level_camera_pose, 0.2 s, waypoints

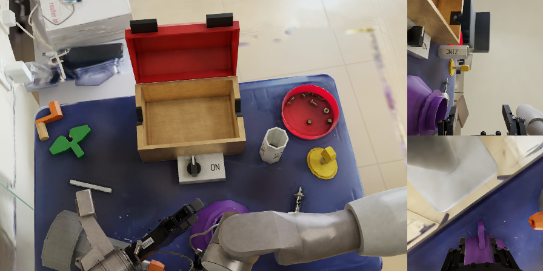R 14 922 68, -10 99 -9, -88 -4 48, 37. L -18 823 170, 78 17 61, 13 -99 11, 69. Camera 988, 0 93 36, 100 0 0
R504730267490599491412496548037 L496706293578517561513401511069

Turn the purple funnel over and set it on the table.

R502730268495600496410498544038 L496706293578517561513401511070
